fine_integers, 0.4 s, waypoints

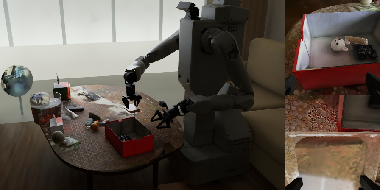R 503 -2 146, -3 10 -99, 98 20 0, 60. L 438 248 138, 92 2 -40, 2 -100 1, 89. Camera 1034 1712 892, -31 -89 -34, -94 33 0
50333,-160,14608,-19327,-23654,-985,5970,43772,24751,13824,-26185,-308,-17234,8945

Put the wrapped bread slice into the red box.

58847,12844,13759,-19930,-23219,-1047,5366,43772,24751,13824,-26185,-308,-17234,8933
